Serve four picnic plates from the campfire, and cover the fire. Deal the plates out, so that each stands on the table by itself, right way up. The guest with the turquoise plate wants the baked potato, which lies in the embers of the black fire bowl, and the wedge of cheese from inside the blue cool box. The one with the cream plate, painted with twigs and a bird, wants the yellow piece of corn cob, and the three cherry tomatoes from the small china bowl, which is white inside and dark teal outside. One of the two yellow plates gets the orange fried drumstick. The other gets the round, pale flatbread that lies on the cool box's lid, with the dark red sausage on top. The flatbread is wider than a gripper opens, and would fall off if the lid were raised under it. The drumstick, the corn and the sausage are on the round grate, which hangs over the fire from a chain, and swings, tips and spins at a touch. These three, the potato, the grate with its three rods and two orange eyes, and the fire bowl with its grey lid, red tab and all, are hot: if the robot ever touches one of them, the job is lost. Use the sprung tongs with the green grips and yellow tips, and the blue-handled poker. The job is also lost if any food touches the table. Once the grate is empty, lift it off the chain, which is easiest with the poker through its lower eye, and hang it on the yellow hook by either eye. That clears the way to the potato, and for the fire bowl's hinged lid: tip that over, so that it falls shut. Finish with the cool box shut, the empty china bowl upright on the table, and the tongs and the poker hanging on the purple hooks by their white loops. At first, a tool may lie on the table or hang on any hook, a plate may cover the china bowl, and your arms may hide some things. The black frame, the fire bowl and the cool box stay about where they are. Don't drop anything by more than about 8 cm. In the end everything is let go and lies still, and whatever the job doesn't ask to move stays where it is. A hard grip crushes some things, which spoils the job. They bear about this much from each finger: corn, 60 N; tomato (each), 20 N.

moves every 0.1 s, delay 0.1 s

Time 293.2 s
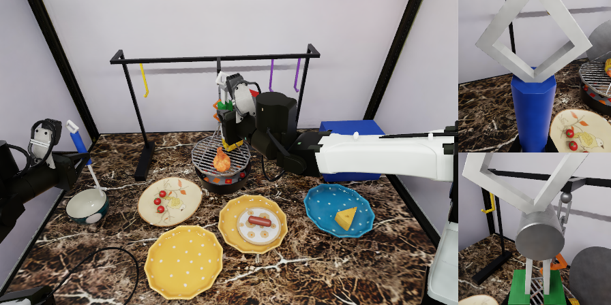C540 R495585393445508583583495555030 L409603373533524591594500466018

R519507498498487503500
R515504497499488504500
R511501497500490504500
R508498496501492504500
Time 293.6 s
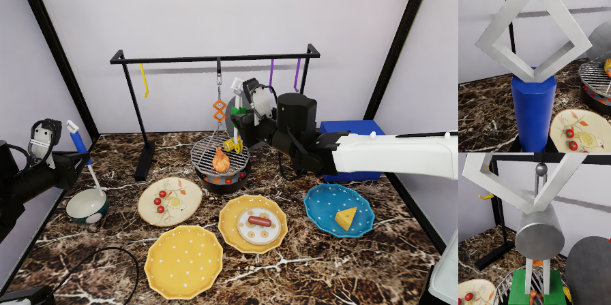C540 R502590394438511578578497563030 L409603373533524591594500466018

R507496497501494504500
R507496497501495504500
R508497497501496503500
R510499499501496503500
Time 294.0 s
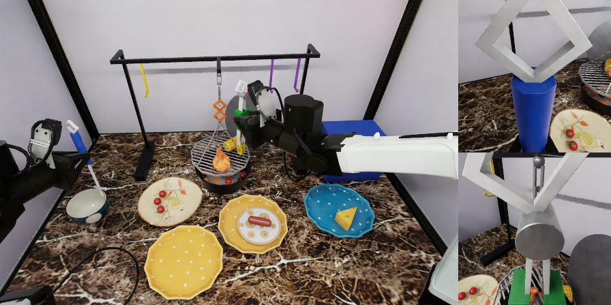C540 R504592394434511574575498567030 L409603373533524591594500466018

R510499499501496503500
R509498499501496503500
R507496498501497503500
R504494497501498503500
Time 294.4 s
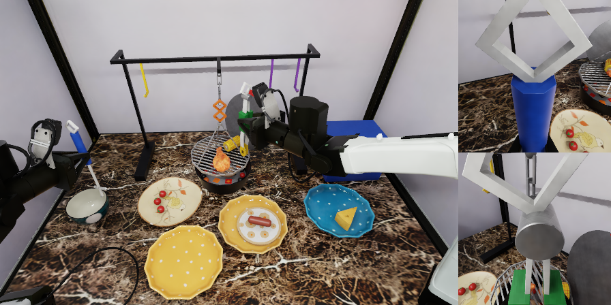C540 R506594395432511573573499568030 L409603373533524591594500466018

R503493496501498503500
R503493497501499503500
R503493497501499503500
R503494497
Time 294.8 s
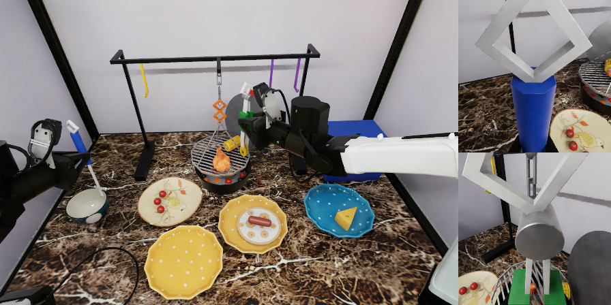C540 R506593395431511572572499569030 L409603373533524591594500466018

R503494498
R502496499
R501498500
hold
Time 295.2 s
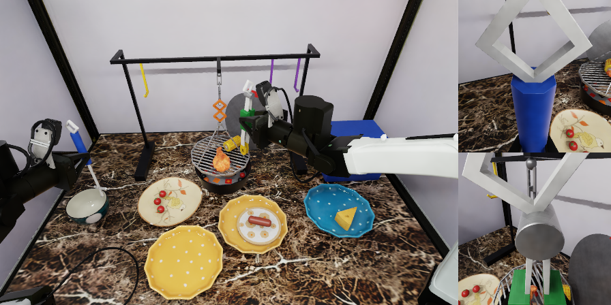C540 R507591394431508572572500570030 L409603373533524591594500466018

R500503500
R500502501
R500502501
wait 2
R501501506500510501500
R503500511500520502500
R497502511501528502500
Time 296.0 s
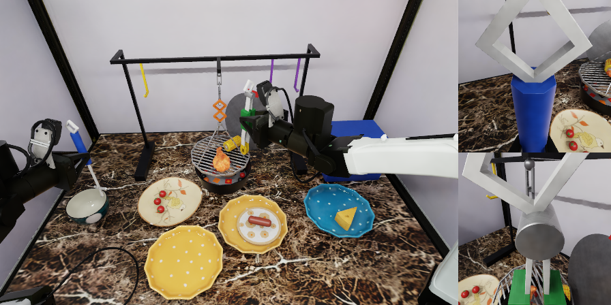C540 R508591395433508573574500568030 L409603373533524591594500466018

R488506509500532502500
R480509509500533501514
R480509510500534500500
R483505509501533501511
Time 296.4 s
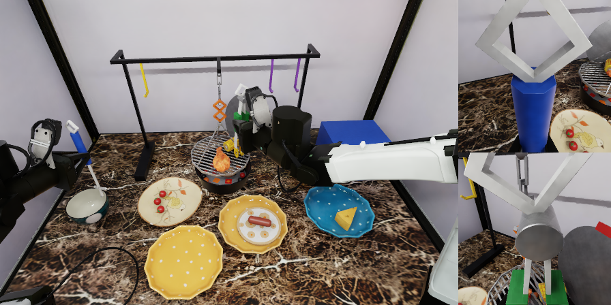C540 R503594395452508587587500549038 L409603373533524591594500466018

R483503507502533501500
R479502505502525501508
R475502502501518501507
R483503501500511500505
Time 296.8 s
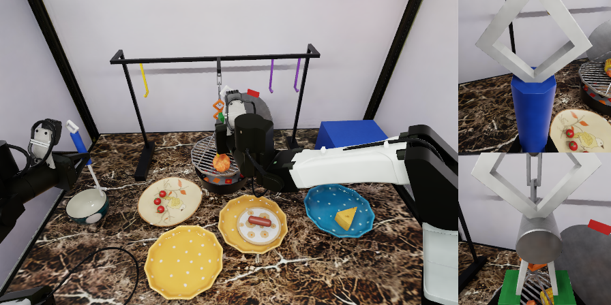C540 R494595396474505596596500526050 L409603373533524591594500466018

R492502501500508499500
R497504501499505498500
R497505501499504498500
R495505500499503498500
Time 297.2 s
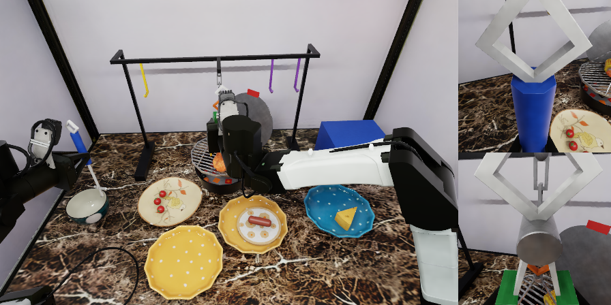C540 R493594396480503598598502520053 L409603373533524591594500466018

R494505500499502498500
R494506500499501498500
R495507499498500497500
R497507499498500497500
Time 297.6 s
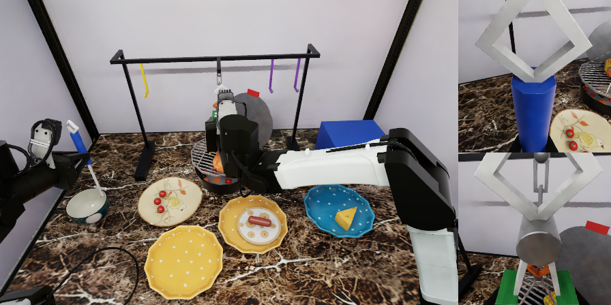C540 R492594396482503598598502518053 L409603373533524591594500466018

R499503499
hold
hold
hold
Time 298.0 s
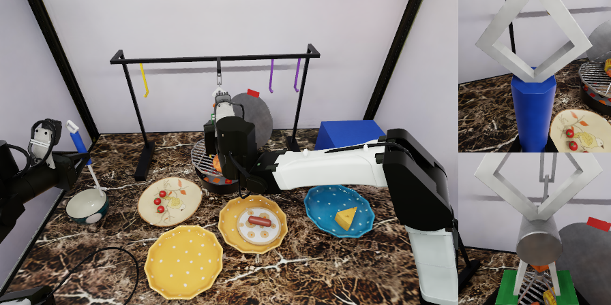C540 R491596396482505598598499518053 L409603373533524591594500466018

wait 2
R500503500501500503500
R499508501501500504500
R499513501501500504500
R499518501
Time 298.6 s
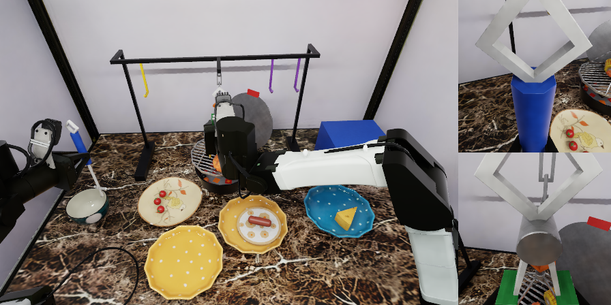C540 R491596396482505598598501518053 L409603373533524591594500466018

R500522501
R501525501
R502529501500500498500
R503532501499500497500
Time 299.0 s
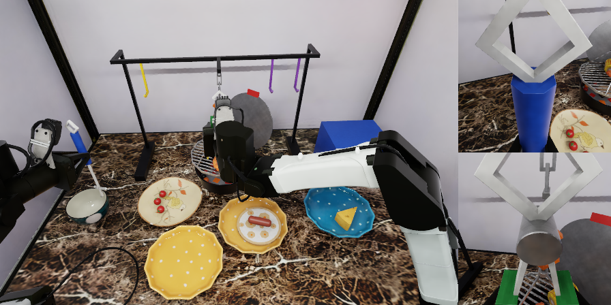C540 R490598397482503598598503518053 L409603373533524591594500466018

R503527500499500497500
R504520500499500497500
R504514500
R504512500
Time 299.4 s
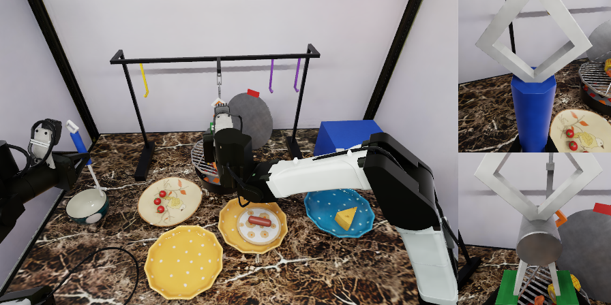C540 R490603397482504598598502518053 L409603373533524591594500466018

R504512500
R505512500
R504511500
R503507501
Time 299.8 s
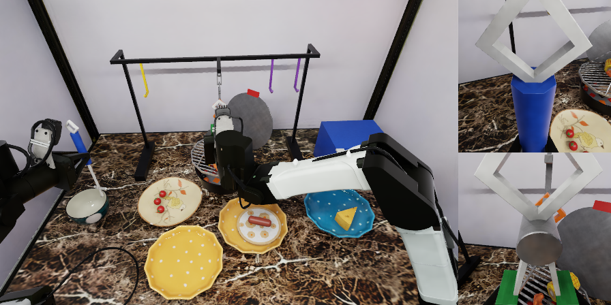C540 R491605396482505598598501518053 L409603373533524591594500466018

R501503501500500499495
R501502501500500499495
R501499501499500498495
R501496500499500497491
